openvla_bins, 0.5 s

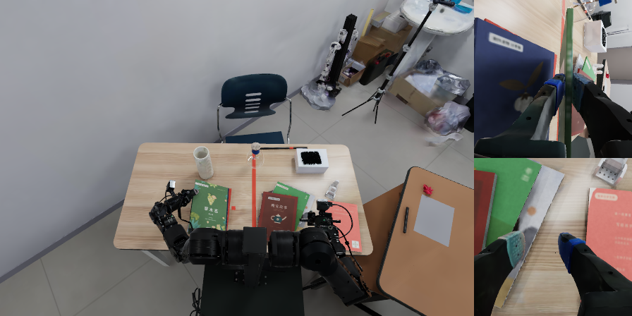R 354 246 1160, 5 -20 98, 100 2 -5, 30. L -185 154 1178, 69 -33 64, 47 -47 -75, 5. Camera 1218, -2 -53 -85

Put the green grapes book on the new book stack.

128 127 128 129 128 128 82 128 129 128 128 127 129 0
